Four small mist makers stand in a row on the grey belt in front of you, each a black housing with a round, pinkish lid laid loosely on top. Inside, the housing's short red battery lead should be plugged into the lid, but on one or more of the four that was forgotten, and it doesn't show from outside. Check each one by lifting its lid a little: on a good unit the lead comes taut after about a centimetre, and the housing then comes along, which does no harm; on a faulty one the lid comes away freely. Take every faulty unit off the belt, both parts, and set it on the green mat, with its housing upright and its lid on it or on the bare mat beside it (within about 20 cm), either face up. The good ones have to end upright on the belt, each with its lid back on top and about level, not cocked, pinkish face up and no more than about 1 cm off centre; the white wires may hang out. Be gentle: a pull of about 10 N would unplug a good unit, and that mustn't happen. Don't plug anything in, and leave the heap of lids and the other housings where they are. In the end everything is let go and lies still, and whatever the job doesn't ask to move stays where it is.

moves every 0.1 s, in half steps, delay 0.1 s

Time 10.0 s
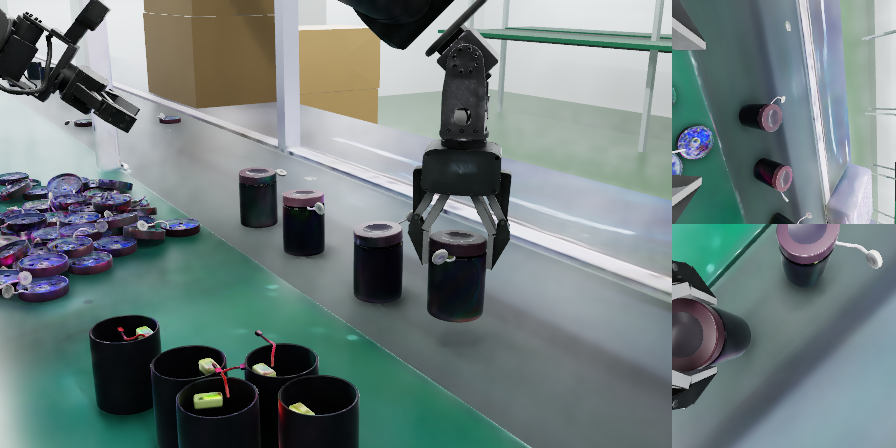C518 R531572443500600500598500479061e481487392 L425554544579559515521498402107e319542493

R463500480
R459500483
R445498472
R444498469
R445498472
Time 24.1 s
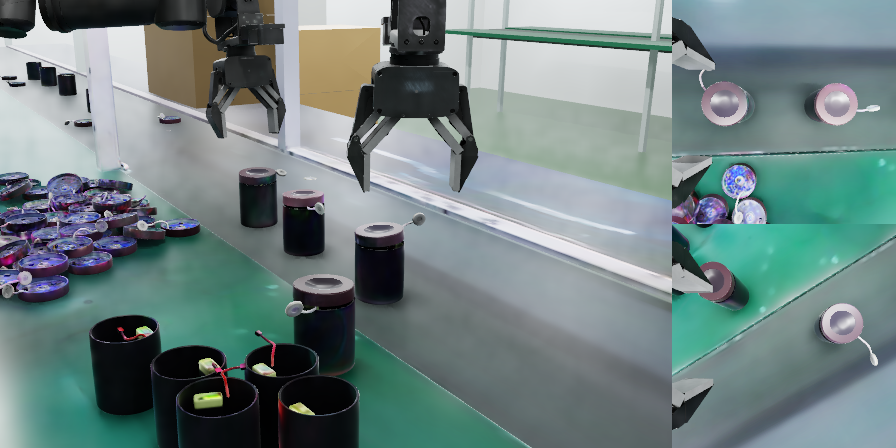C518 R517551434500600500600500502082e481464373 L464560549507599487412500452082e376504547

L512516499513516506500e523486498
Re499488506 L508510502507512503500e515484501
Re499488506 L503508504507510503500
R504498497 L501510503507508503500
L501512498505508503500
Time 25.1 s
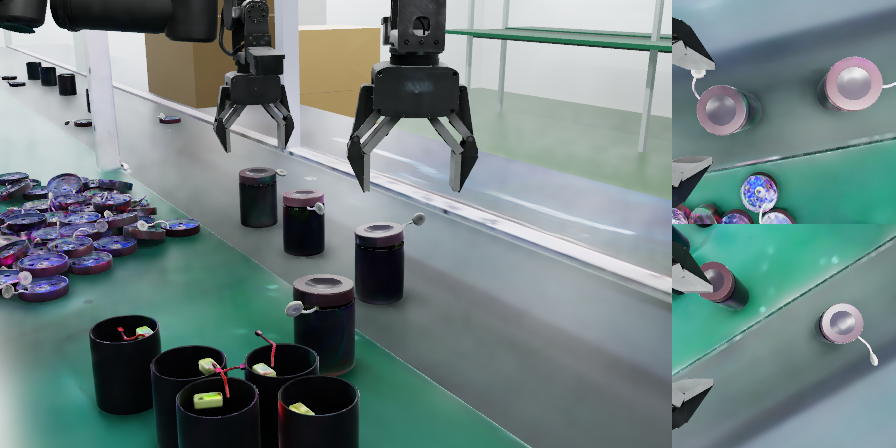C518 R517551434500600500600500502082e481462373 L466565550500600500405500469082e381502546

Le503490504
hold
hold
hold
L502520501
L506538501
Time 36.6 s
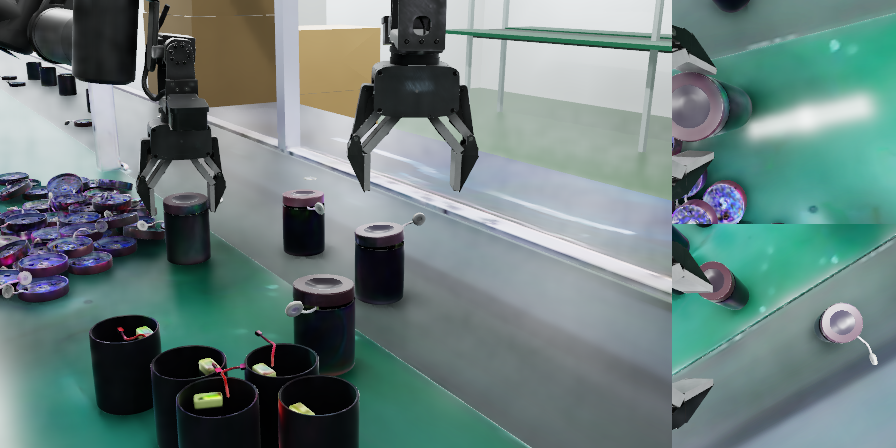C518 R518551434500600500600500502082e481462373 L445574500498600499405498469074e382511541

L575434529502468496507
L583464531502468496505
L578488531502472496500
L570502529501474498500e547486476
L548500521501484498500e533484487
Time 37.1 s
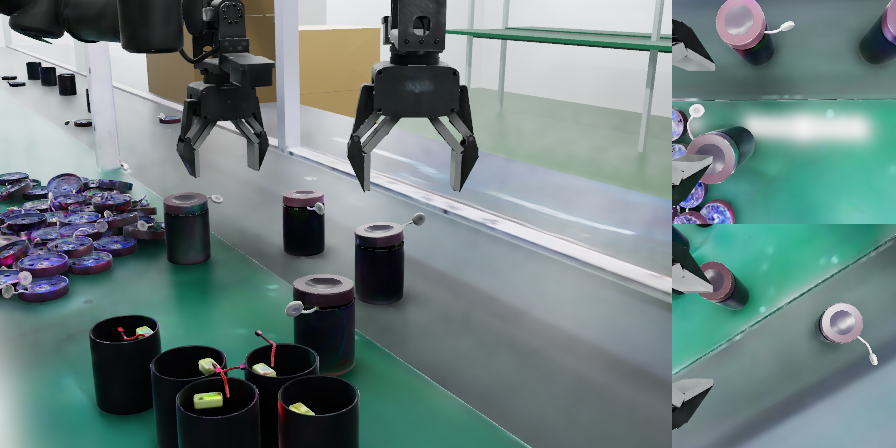C518 R518551434500600500600500502082e481462373 L461565507499600499414499448080e393505538

L549496523503484499500
L557504525500480500500
L562500523501478498500
L549500519501482498500
L538500514500486500500
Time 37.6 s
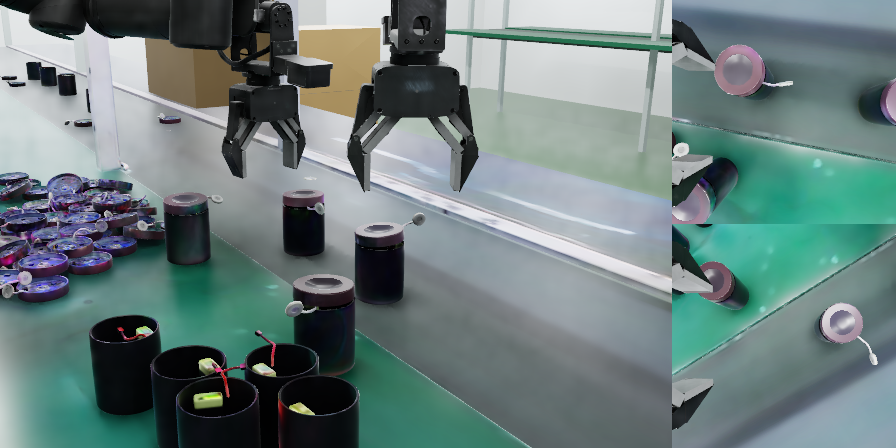C518 R518551434500600500600500502082e481462373 L474565512500600500424500435080e402504532

L532500515500488500500
L530498512501492498500
L524496509501492498500
L521496508500494500500
L517496506500494500500
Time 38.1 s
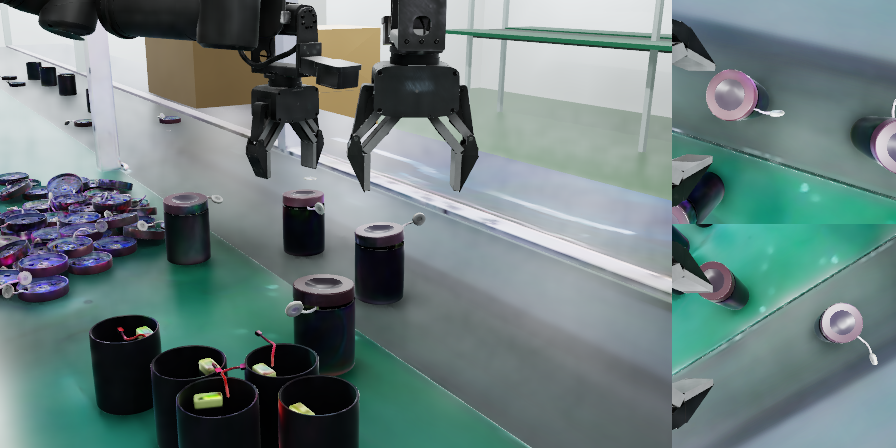C518 R518551434500600500600500502082e481462373 L481566515499600500430500429080e407503527

L514498507
L513498504501496498500
L515498505501496498500
L515496505499496497500
L509496504
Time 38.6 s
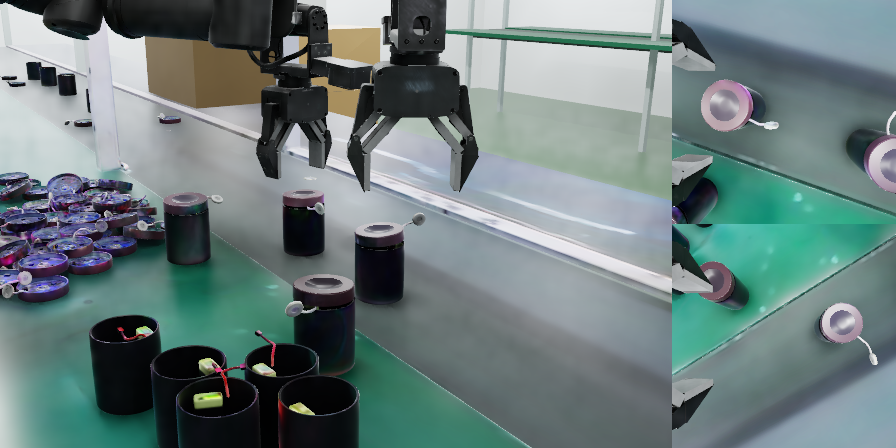C518 R518551434500600500600500502082e481462373 L484566516499600500432500427080e409503524

L504498502
hold
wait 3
L506520501
L509536500
L506540496
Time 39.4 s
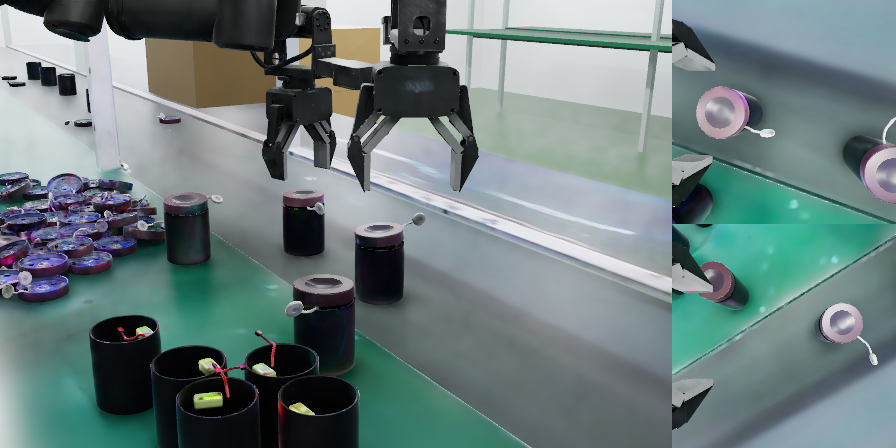C518 R518551434500600500600500502082e481462373 L486568517501600500433501426080e410504523

L504526497
L501520498499498502495
L500520500500498500495
L500518500
L498510499499500502473
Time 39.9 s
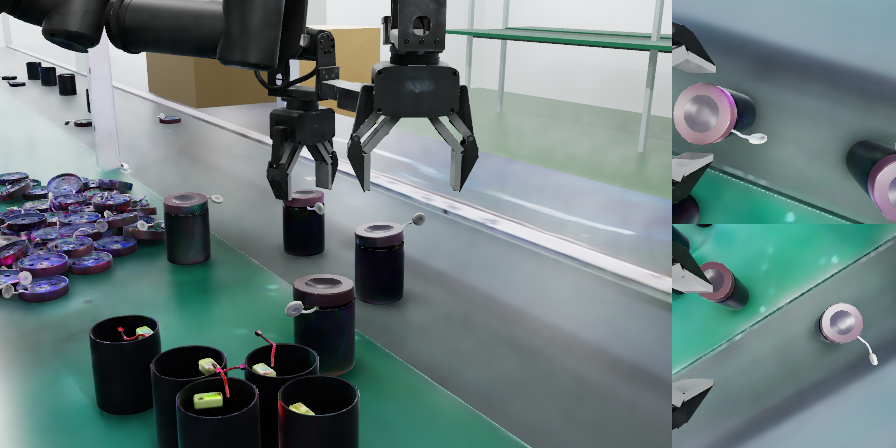C518 R518551434500600500600500502082e481462373 L487574516501600500433500425077e410507520

L500504500499500502474
L500500500500500500482
L500500500500500500491
L500500500500500500491
L500500500500500500491
L500492500
L500486500
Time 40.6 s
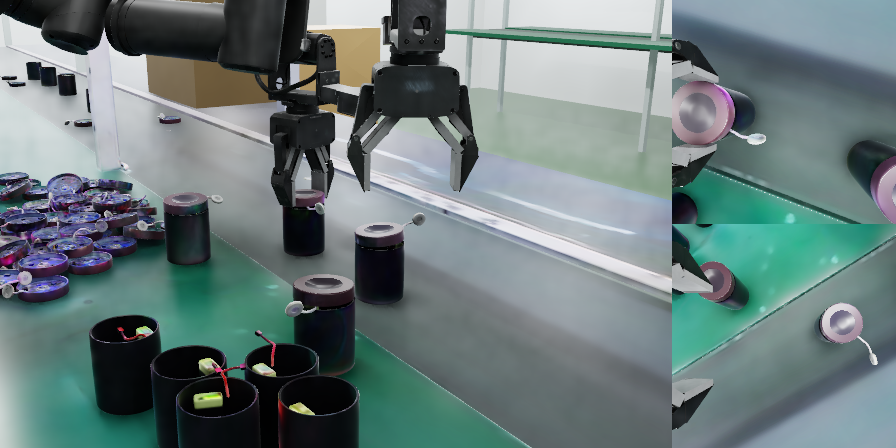C518 R518551434500600500600500502082e481462373 L487576516500600500433500425060e410508520

L501482503
L501482503
L501488503
L500494500
L500498500
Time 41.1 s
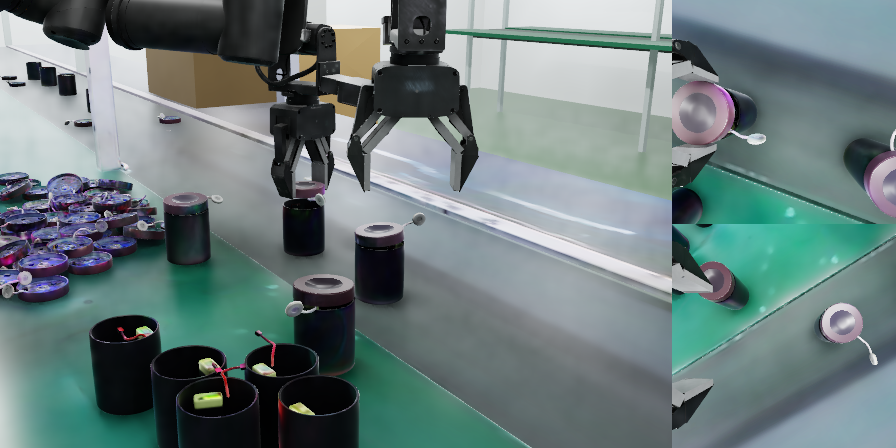C518 R518551434500600500600500502082e481462373 L487573516500600499433499425060e410506521

L499500502
hold
L499492502
L500484500
L502486501
L502494501
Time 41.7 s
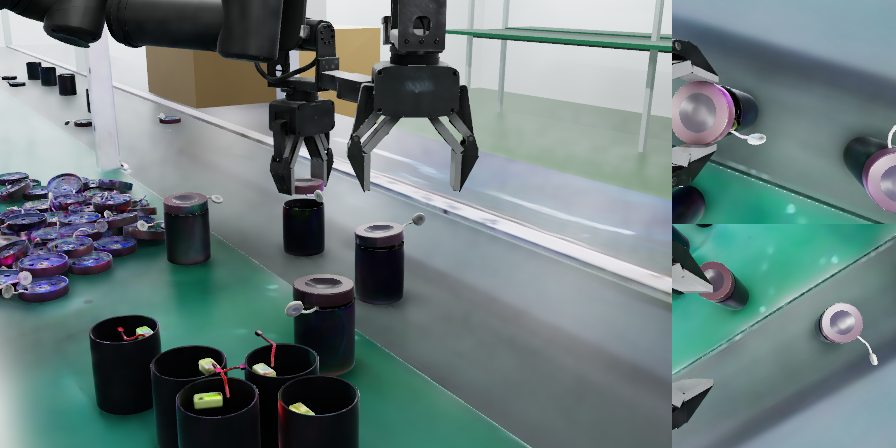C518 R518551434500600500600500502082e481462373 L486571516500600499433499426060e410506521

hold
hold
L499512502
L499526502
L500530500
L500524496
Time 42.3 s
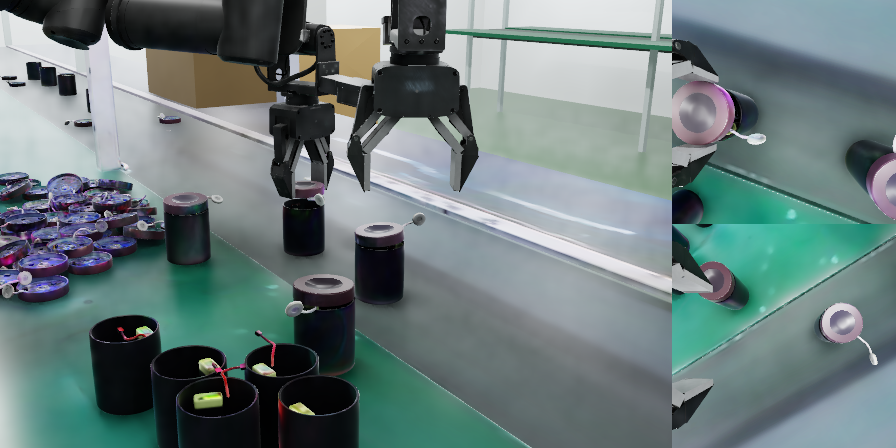C518 R518551434500600500600500502082e481462373 L487573517500600500433500425060e410506521

L502512496500500500514
L499506497500500500512
L501502498500502500509
hold
hold
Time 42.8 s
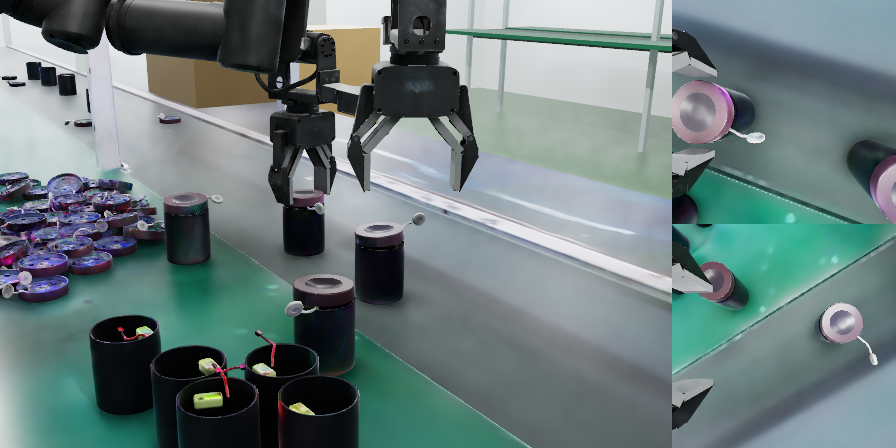C518 R518551434500600500600500502082e481462373 L487575516500600500433500426071e410508520

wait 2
L500516500
L500532500
L498528499
L497518496
L501506498498498499480
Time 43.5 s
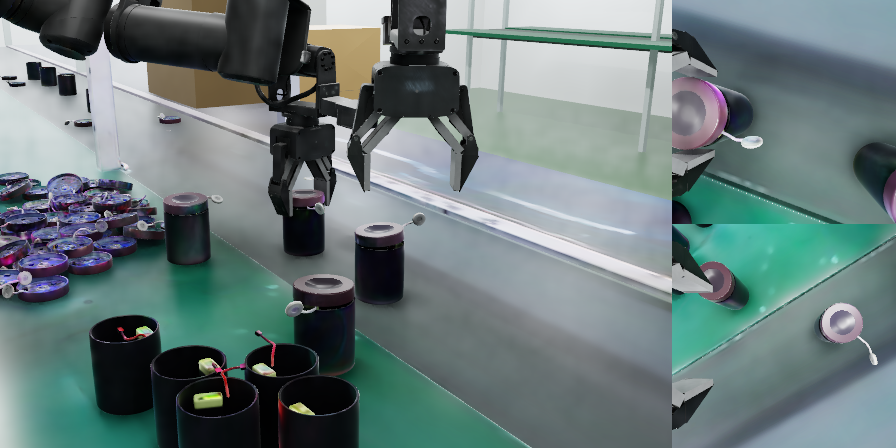C518 R518551434500600500600500502082e481462373 L486580517500600500433500426071e410510518

L500502496500500500480
L501500498500500500485
L501500498500500500490
L501500498500500500490
L501500498500500500490
L501490498
L501480498
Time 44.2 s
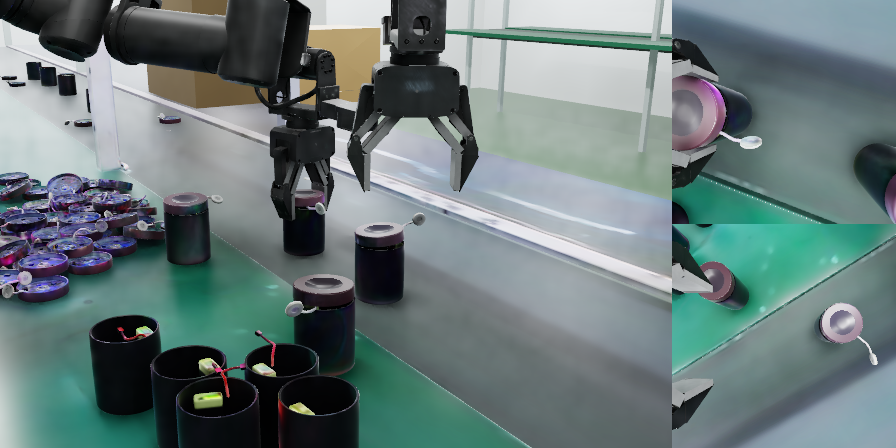C518 R518551434500600500600500502082e481462373 L486581516500600500433500426061e410510518

L502460501
L503448504
L505464504
L503486504
L498498504
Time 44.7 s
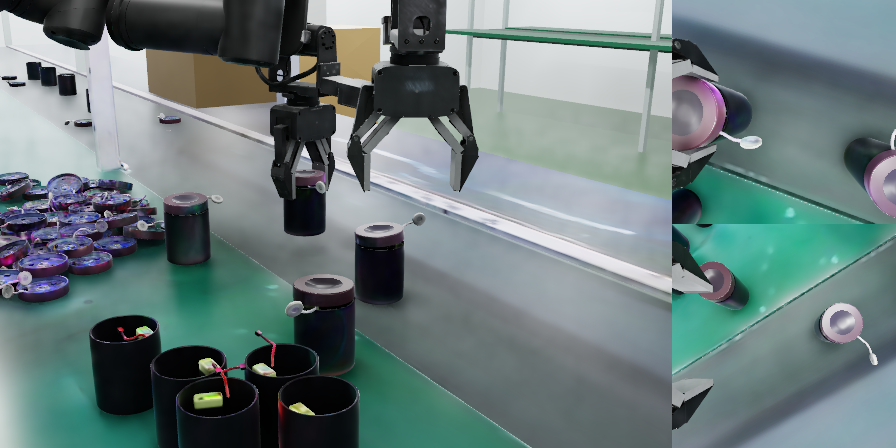C518 R518551434500600500600500502082e481462373 L487573516500600500433500426061e411506520

hold
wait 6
L488498474500512500490
L473498450500524500490
L466500433500530500490
L463502434500532500490
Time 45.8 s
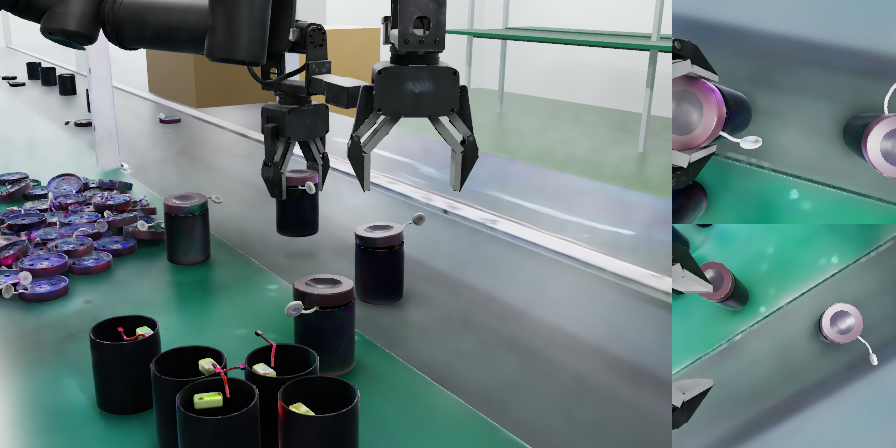C518 R518551434500600500600500502082e481462373 L483572510500600500426500433061e409507523

L471502449500526500490
L471502449499524502490
L468500441499528502490
L474498448500524500490
L475498450500524500490
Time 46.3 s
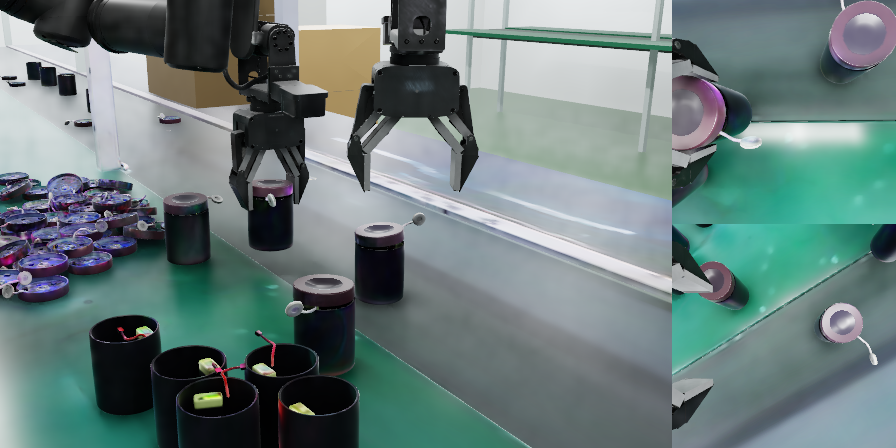C518 R518551434500600500600500502082e481462373 L476572496500600500413500451061e406508525

L469498443500528500490
L473498450500526500490
L474500452500524500490
L474500452500524500490
L475502450500522500490
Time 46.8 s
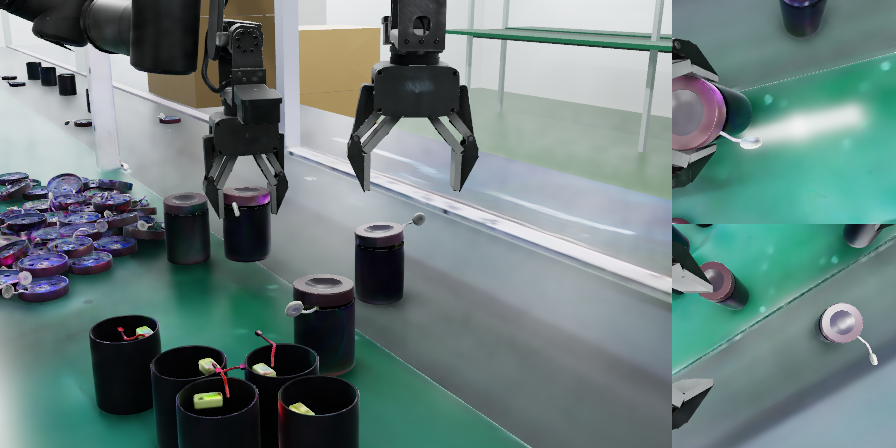C518 R518551434500600500600500502082e481462373 L469571483500600500404500473061e405508526

L487500467500514500490
L491512478498510499490
L493518486498508499490
L489522486
L493518488500504500490
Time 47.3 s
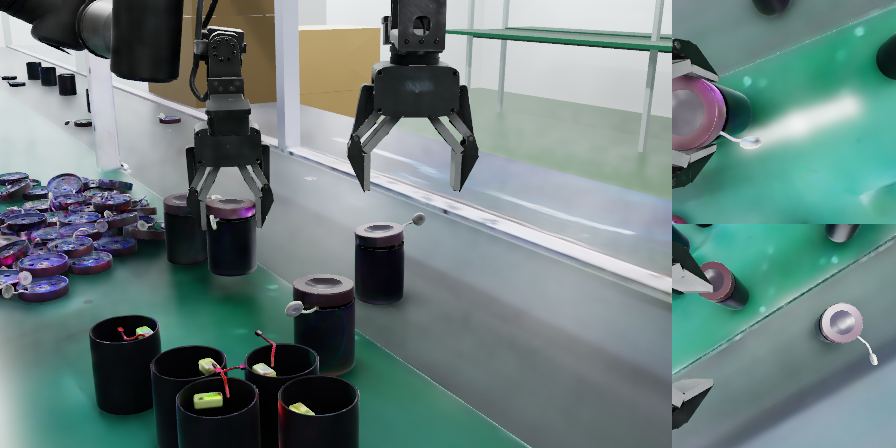C518 R518551434500600500600500502082e481462373 L466573476500600500401500483061e405509525

L494516488
L496514489
L496512489499504502490
L497510492
L498510495
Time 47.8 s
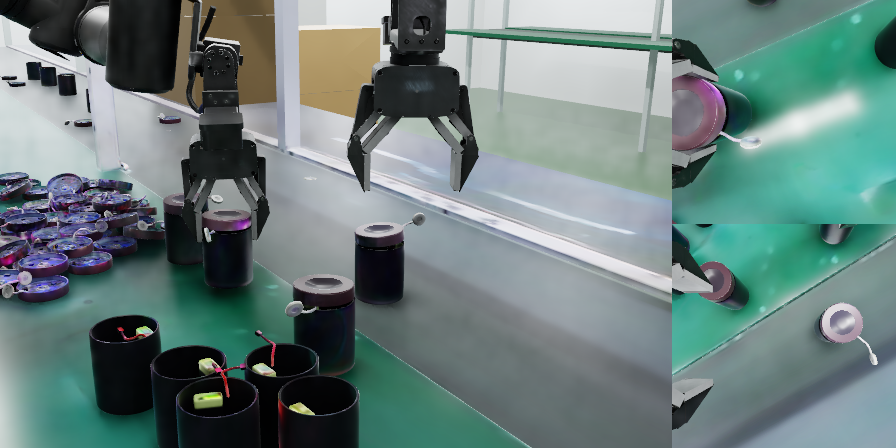C518 R518551434500600500600500502082e481462373 L465576474500600500401500485061e405511524

L497514496
L499512497
L499506497500500500515
L499502497500500500515
L499502497500500500512
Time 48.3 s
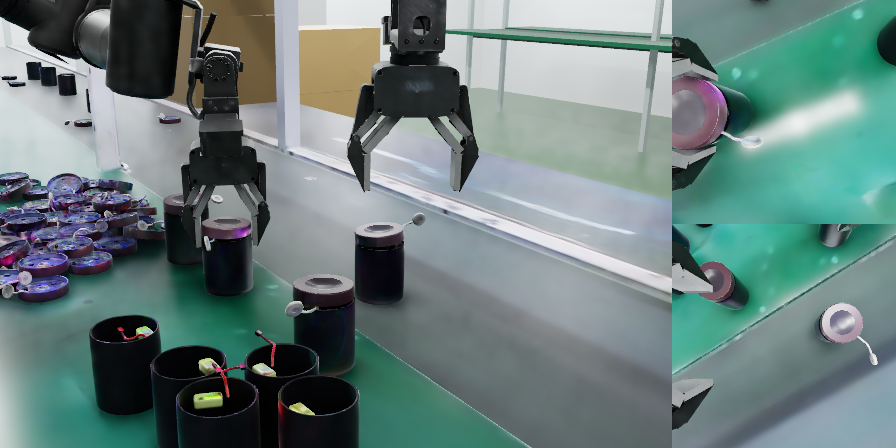C518 R518551434500600500600500502082e481462373 L464578474500600500401500486067e405511524

hold
hold
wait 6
L500468500
L500434500
L504404500499502497507
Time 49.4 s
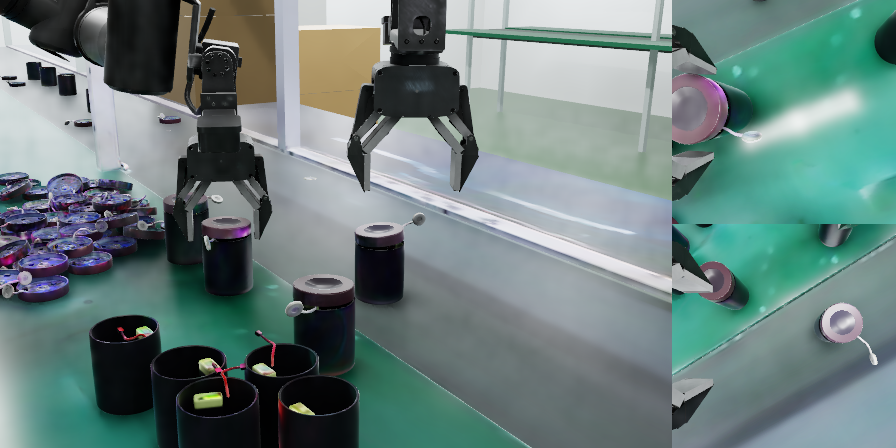C518 R518551434500600500600500502082e481462373 L464577474499600500401499485075e405511524

L505394503499502497507
L507400503501500498505
L508408502e519426511
L504446500e512450508
L505478503
